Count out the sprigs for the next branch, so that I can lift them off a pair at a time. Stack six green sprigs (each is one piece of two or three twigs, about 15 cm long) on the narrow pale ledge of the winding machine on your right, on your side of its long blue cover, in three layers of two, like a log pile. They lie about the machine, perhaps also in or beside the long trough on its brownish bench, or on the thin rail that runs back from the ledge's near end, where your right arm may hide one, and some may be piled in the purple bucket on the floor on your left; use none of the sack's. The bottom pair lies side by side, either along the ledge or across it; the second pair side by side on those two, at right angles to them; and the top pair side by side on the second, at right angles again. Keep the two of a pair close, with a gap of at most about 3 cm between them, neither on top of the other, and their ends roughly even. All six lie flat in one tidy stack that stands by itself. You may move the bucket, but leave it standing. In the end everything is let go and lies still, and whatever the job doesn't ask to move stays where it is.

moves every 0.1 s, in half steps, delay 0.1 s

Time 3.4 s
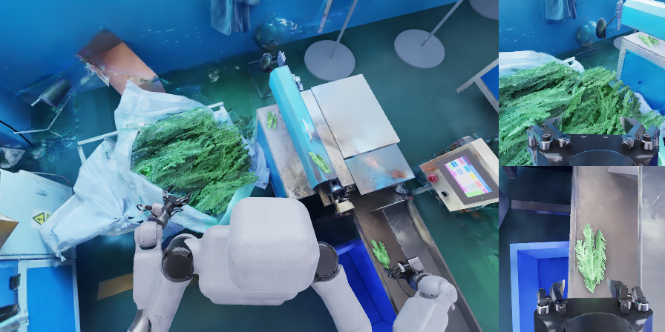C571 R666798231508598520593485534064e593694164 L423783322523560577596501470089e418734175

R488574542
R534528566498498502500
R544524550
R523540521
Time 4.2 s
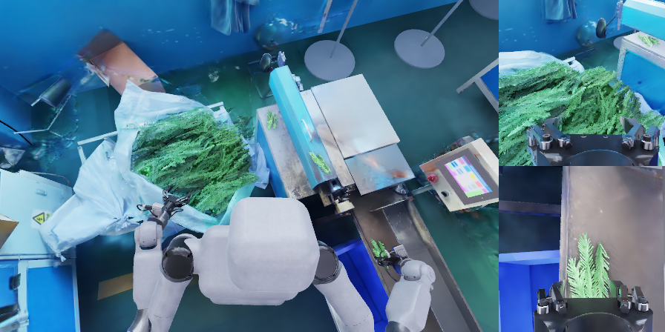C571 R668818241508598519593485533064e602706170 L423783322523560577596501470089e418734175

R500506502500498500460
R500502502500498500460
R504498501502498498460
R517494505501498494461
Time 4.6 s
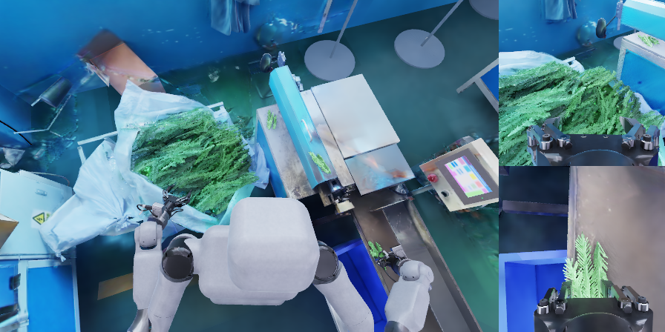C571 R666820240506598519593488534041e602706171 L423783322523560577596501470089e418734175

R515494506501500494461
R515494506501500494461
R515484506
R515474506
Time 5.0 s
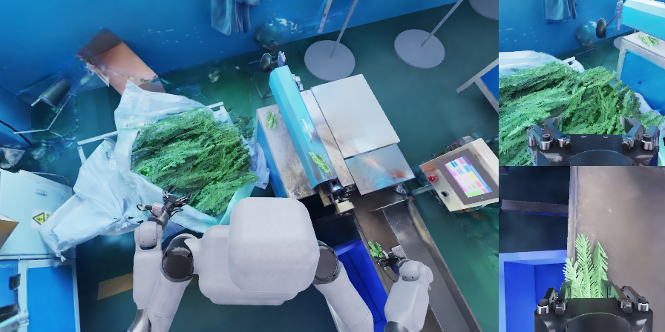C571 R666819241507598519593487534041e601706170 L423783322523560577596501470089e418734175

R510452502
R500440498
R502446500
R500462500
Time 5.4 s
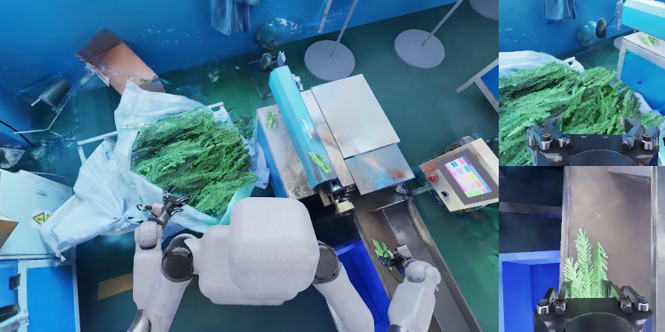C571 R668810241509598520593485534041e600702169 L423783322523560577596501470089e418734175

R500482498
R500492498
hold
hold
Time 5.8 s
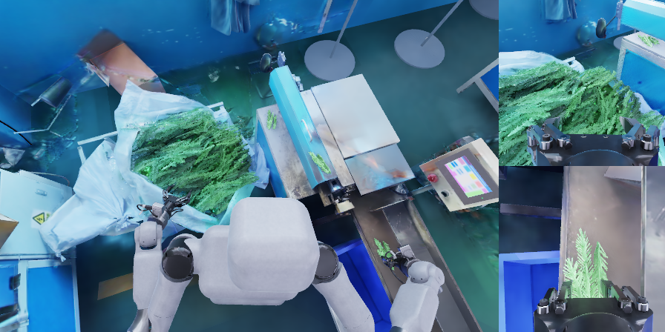C571 R668807241509598520593485534040e600701168 L423783322523560577596501470089e418734175

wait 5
R485500508501498504490
R471498519503496506490
R438494544503488510490
R406492561502482516490
R389492580500472516490
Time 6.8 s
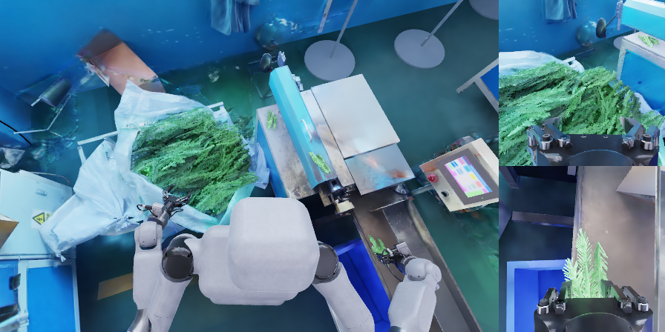C571 R659806247502598521592490538040e600700169 L423783322523560577596501470089e418734175

R384494587498466512490
R378496590493460509490
R378496588491456507490
R376496586493454507490
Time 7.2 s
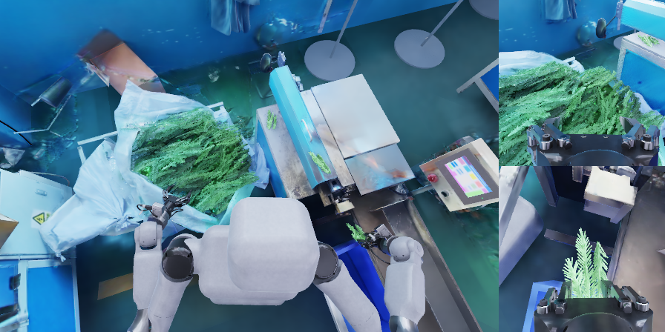C571 R636804264489598517580499560040e609698175 L423783322523560577596501470089e418734175

R375496582495452505490
R372496578497452507490
R372494578499454506490
R376494576501456506490
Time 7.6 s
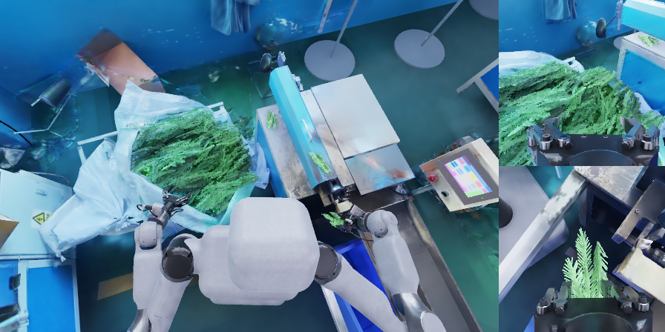C571 R610803281481598508556504583040e623698191 L423783322523560577596501470089e418734175

R375494580503454508490
R379496581507456507490
R384496585509458507490
R394500589511458504490
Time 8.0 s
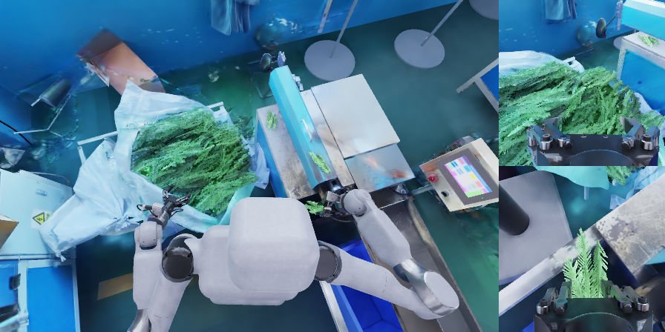C571 R585802298474596504527504596040e636696217 L423783322523560577596501470089e418734175

R406502599512458502490
R424508611514458498490
R440512621517458493490
R465524629516462487490
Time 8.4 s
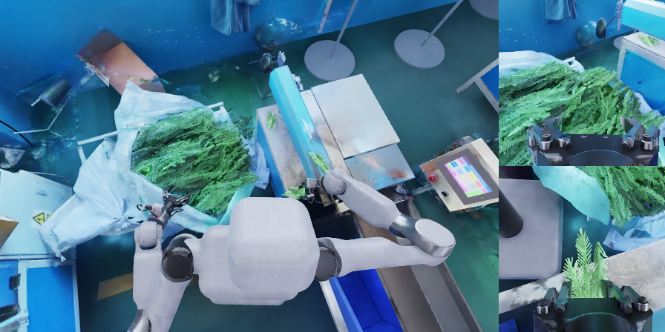C571 R565803320472596505496494600040e639689254 L423783322523560577596501470089e418734175

R485530636518464483490
R504548605514474484490e449484617
R512562567508486489490e458498583
R516558526501494494490
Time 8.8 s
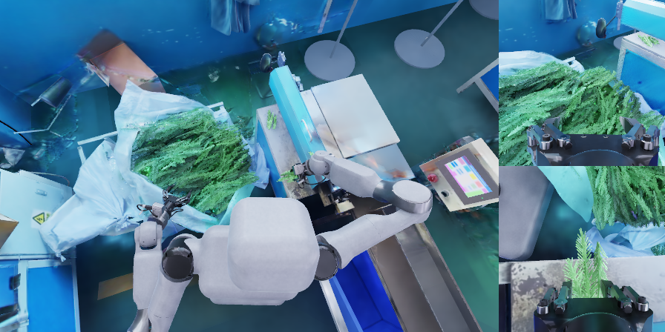C571 R561810343479597509473485595040e630685282 L423783322523560577596501470089e418734175

R509544509
R504526501
R502516500
R500506502500500500520
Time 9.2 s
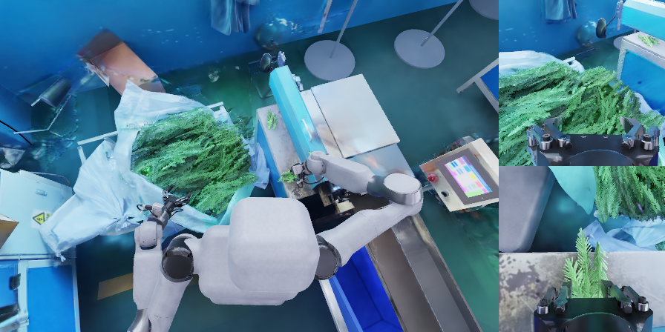C571 R563818344481598509471486595040e627687288 L423783322523560577596501470089e418734175

R502504500500500500520
R500502502502500500517
R500502502502500500506
hold
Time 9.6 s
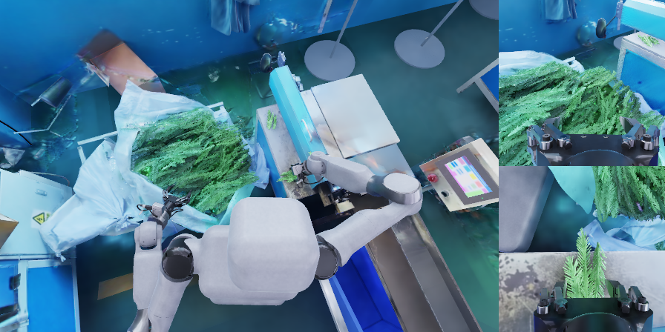C571 R562818345481598510471485595058e627687288 L423783322523560577596501470089e418734175

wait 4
R500494500
R500486500
R499454506500498500500
R498426512502496498500
R480442570509472495513
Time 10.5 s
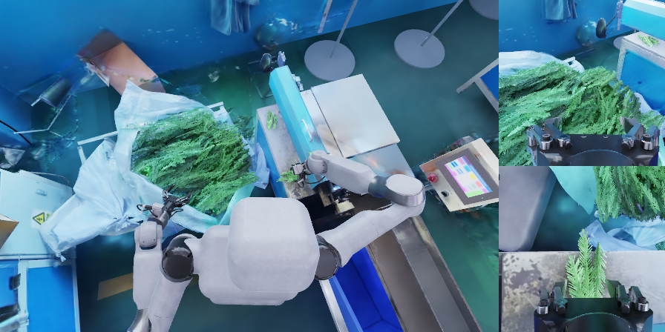C571 R563813344482598509470486595059e627685288 L423783322523560577596501470089e418734175

R463470617517448489513
R465492643522442484509
R469504642524442484500
R467504641526444482500
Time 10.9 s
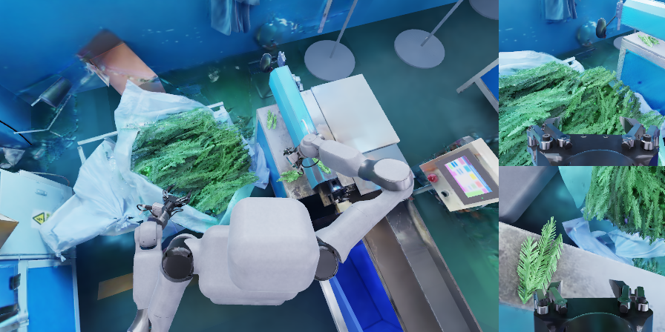C571 R556808367485598515437479575071e616681301 L423783322523560577596501470089e418734175

R467498639528446482500
R463490639529450481500
R467488639531456479500e413498556
R463492639533460475500e405504555
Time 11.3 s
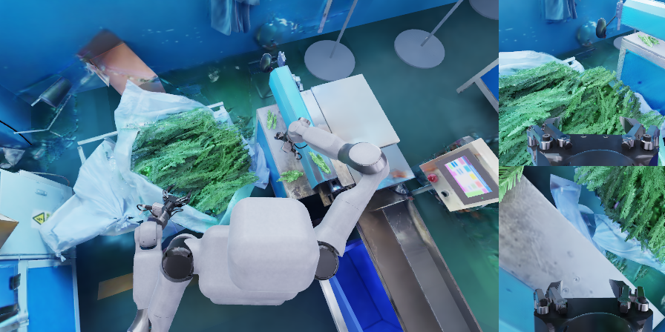C571 R548807395490595530411478539071e599682315 L423783322523560577596501470089e418734175

R467496641532462473500
R467504630530468473500
R476506623528476471500
R481504586521484479500
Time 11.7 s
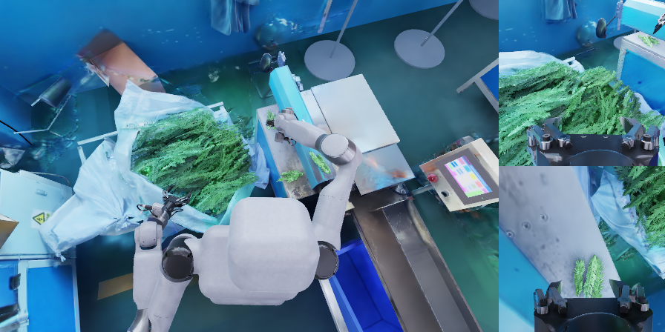C571 R540807422497587549401491509071e581685324 L423783322523560577596501470089e418734175

R490498556514490486500
R502496528507496493500
R499498508
hold
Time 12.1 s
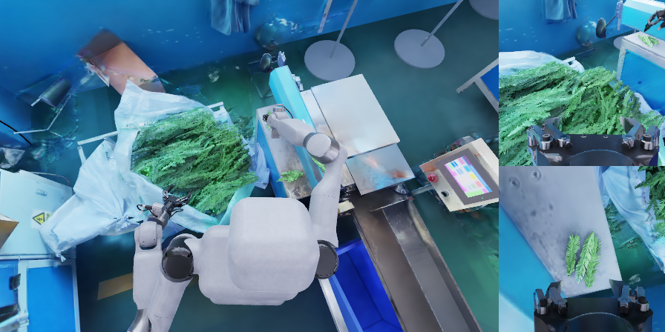C571 R538807432501583556400500502071e572690327 L423783322523560577596501470089e418734175

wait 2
R503510504
R505520505
R505538509
R504548514
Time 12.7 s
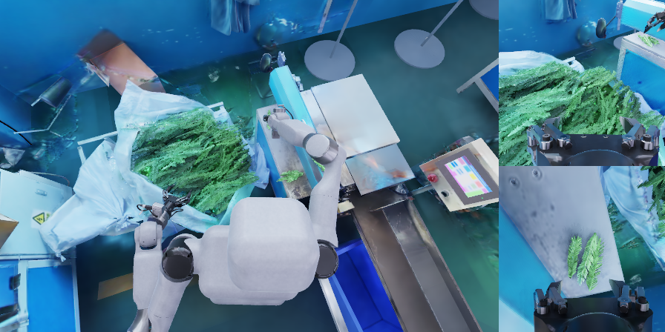C571 R538810433501583556400500502071e571692327 L423783322523560577596501470089e418734175

R504546514
R504538512
R502520510e496534499
R501512506e502524498
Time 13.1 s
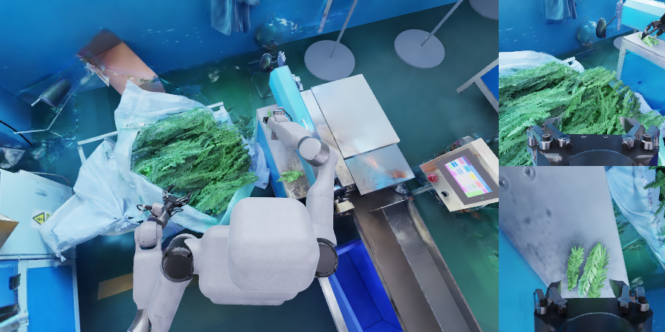C571 R539819435501583556400500502071e568700328 L423783322523560577596501470089e418734175

R501504504500502500460
R500500502500500500460
R496498501500500500460
R496498501500500500460
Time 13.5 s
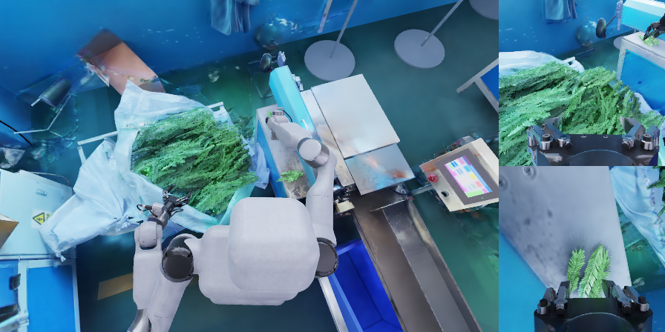C571 R539820436502583556400500502045e568703327 L423783322523560577596501470089e418734175

R496498501500500500460
R496498501500500500460
R496488501
R498478500
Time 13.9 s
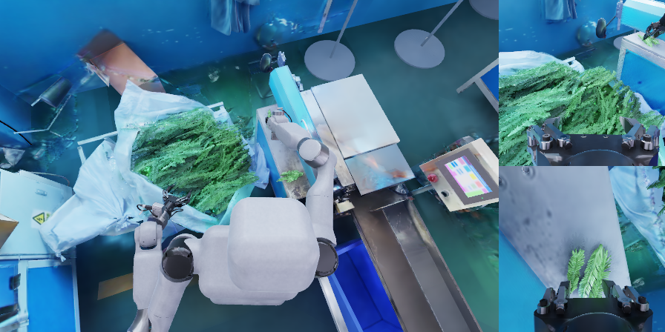C571 R539820435502583556400501502045e568702327 L423783322523560577596501470089e418734175

R500454502
R503438504
R499442504
R496460501
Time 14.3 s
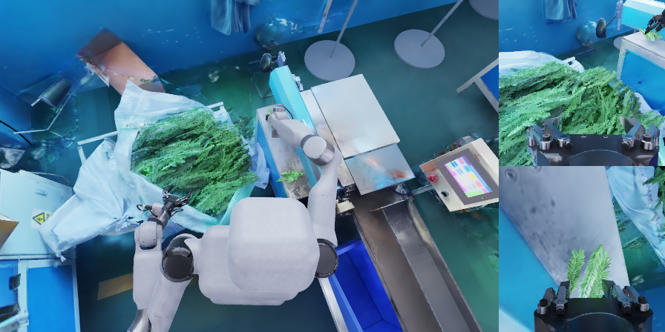C571 R539811436502583556400501502045e570696327 L423783322523560577596501470089e418734175

R497484496
R500494500e510502498
Re508506499
hold
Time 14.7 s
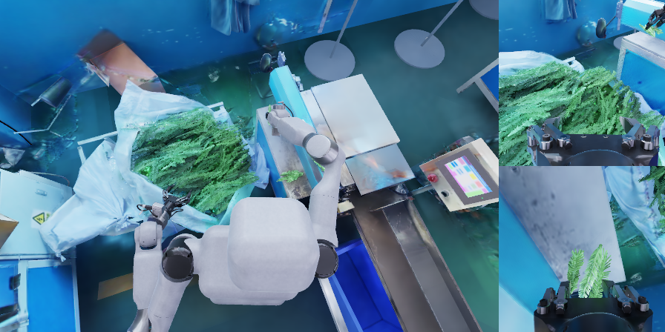C571 R538807436502583556400500502045e572693327 L423783322523560577596501470089e418734175

hold
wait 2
R498502488498490498490
R494502477497480496490
R500500449497460492490
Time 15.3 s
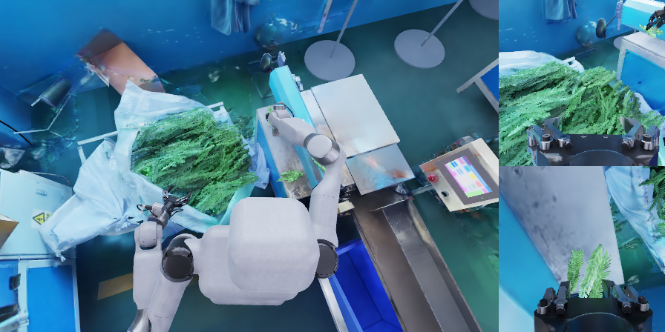C571 R538808434499583556400501497045e574692327 L423783322523560577596501470089e418734175

R503500425496442488490
R512504397497432490490
R512508381497428492490
R514512370493428495490
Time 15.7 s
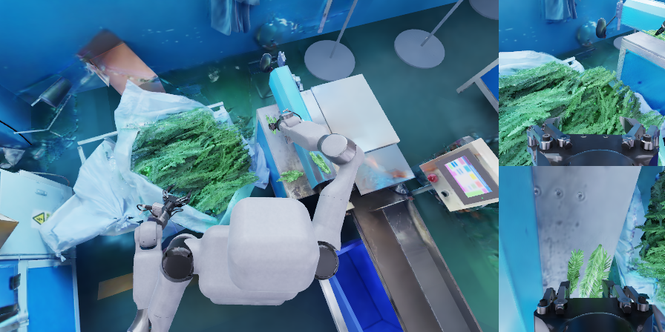C571 R539808419482584551411508455045e584682323 L423783322523560577596501470089e418734175

R506512370493428497490
R513506375494428499490
R517506376492426499490
R531498386493426497490
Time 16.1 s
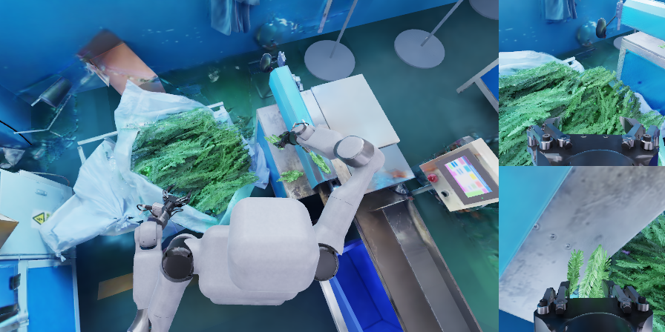C571 R542810392460587531449507415045e593674317 L423783322523560577596501470089e418734175

R538492389493424497490
R551490397493424497490
R562490403493426495490
R560510428495442495490
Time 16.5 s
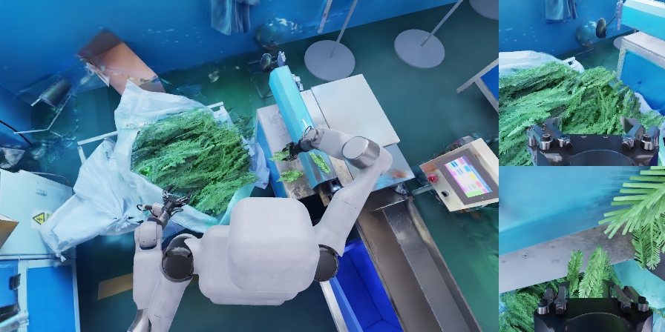C571 R550809367453588500504502400045e595671315 L423783322523560577596501470089e418734175

R547532452497458496490
R526544472498478498490e515544504
R509542491e522546499
R498526502
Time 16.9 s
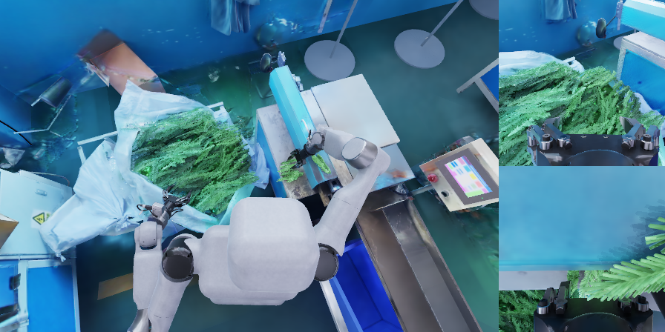C571 R558815358457589486530500405045e596675316 L423783322523560577596501470089e418734175

R496514503
R499504504500500500521
R498500500500500500521e519512491
R498500500500500500517e519510491
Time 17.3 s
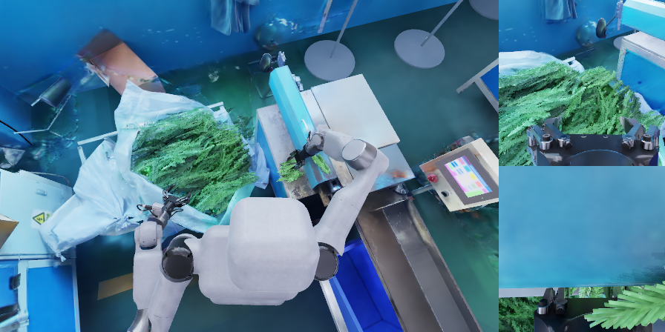C571 R558818359457589487529500404053e598678316 L423783322523560577596501470089e418734175

R496500499500500502505
R497500496
hold
hold
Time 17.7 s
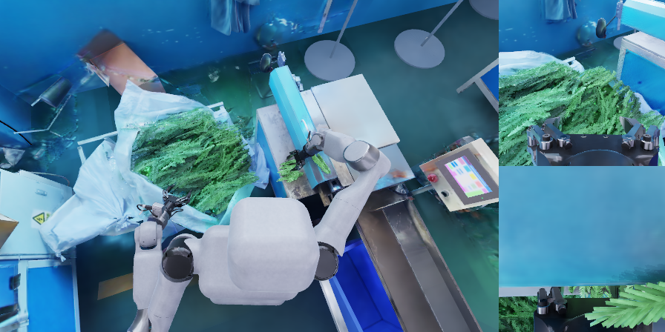C571 R558818358456589487530500404063e599679315 L423783322523560577596501470089e418734175

hold
hold
hold
hold
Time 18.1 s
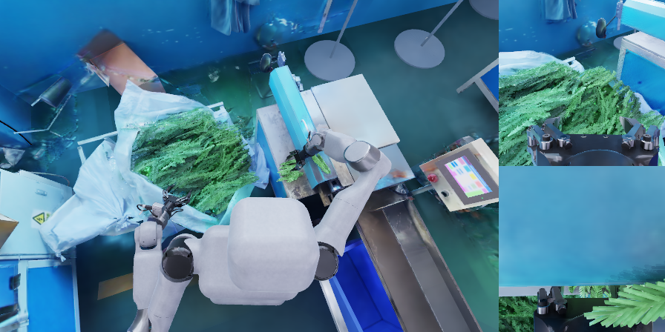C571 R558818359456589487530500404063e600679314 L423783322523560577596501470089e418734175

R500494500
R500486500
R496454503500504498500
R496426503499506496500
R489426508498524488500e516436471
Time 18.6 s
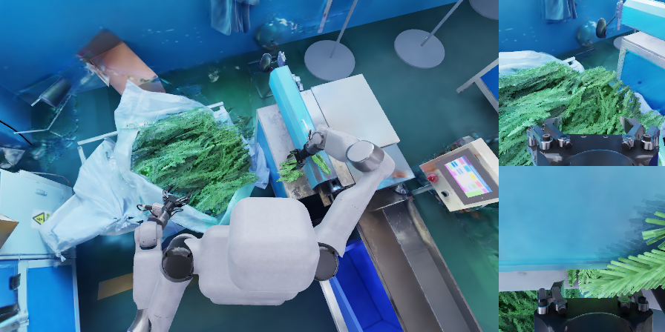C571 R558812359457589487528499404063e601674313 L423783322523560577596501470089e418734175

R485444506495544479500e504438475
R490450502491554479500
R509450507491560479500
R551434514491564479500
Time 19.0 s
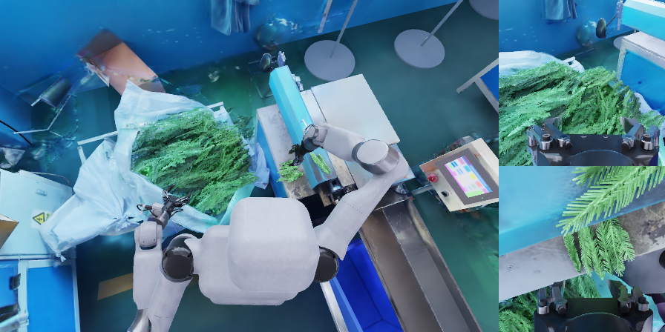C571 R557800361468595495493493401063e602662307 L423783322523560577596501470089e418734175

R574412519491564483500
R583406526495564479500
R578410522493560471500
R570432507493556471500e459436484
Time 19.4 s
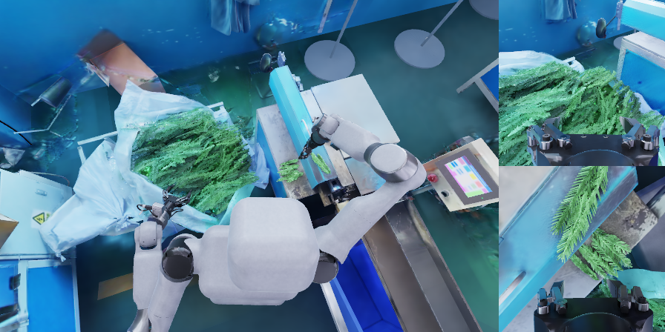C571 R572783364483599501446491416063e604650299 L423783322523560577596501470089e418734175

R565452500496554472500e450442493
R558472485495538481500
R542482485498522490500
R525494492499512496500e483482497
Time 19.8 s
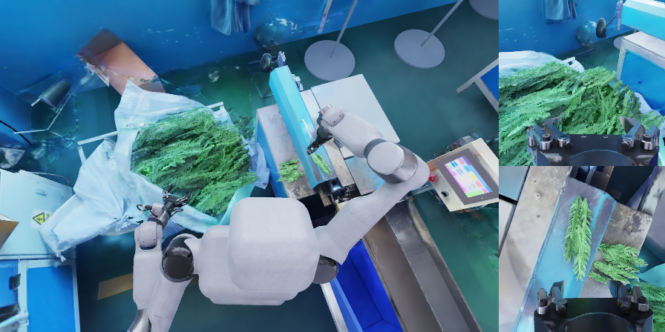C571 R583774364499600500421500439063e597641297 L423783322523560577596501470089e418734175

R508498497e478486503
R504498501
hold
hold
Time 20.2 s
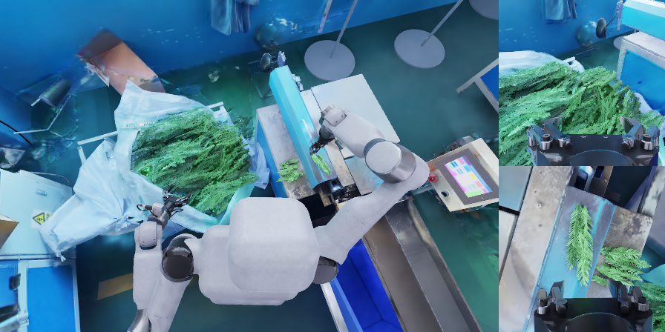C571 R585773363500600500419500441063e595639296 L423783322523560577596501470089e418734175

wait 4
R507510495
R517518489500502500500
R529536475e485496508
R535550466500504500500e478496514
R534548460
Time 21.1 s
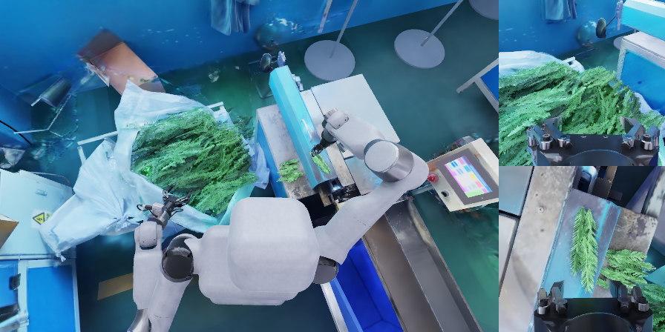C571 R589778361500600501418500443063e595639297 L423783322523560577596501470089e418734175

R526542462
R516534471e488504512
R514528476e480500515
R509518482
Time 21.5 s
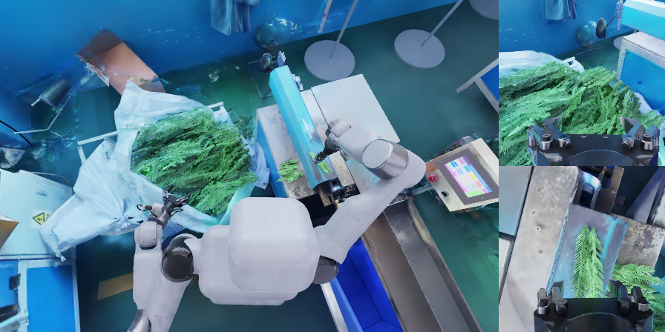C571 R594785356500600501418501443063e594640298 L423783322523560577596501470089e418734175

R506512487
R501508494498500500460
R501504494498500500460e491500505
R501502496500500500460e491498505
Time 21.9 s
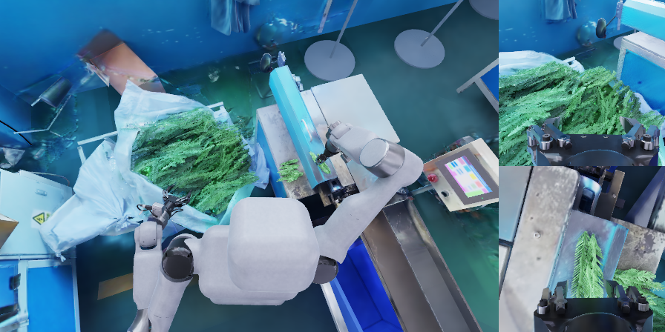C571 R595787354500600500418500443044e592640299 L423783322523560577596501470089e418734175

R502502498500500500466
R500502498500500500473
R500502498500500500473
R500502498500500500473
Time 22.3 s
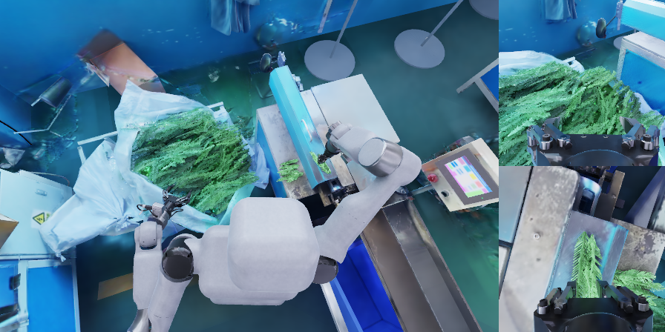C571 R595787354500600500418500443028e591639299 L423783322523560577596501470089e418734175

R500490500
R500480500
R500456502
R500440500e470460478
R501446504e467464483
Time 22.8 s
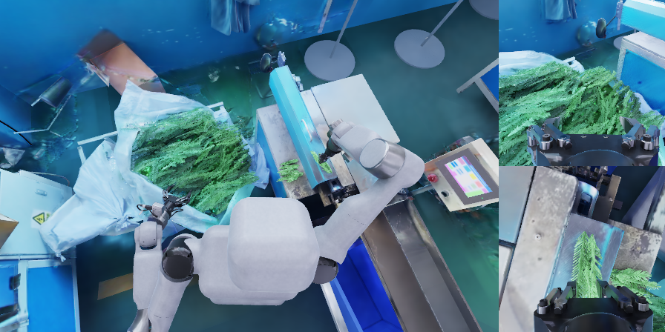C571 R595781353500600500418500443028e590636297 L423783322523560577596501470089e418734175

R502462502
R502482498
R502494500
hold
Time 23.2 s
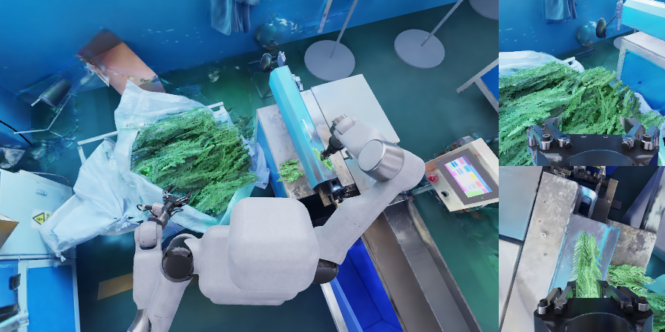C571 R595775354500600501418500443028e587632295 L423783322523560577596501470089e418734175

hold
R485504496498502498490
R471508496498504498490
R432524494494510503490
R407536488492518503490e451512538
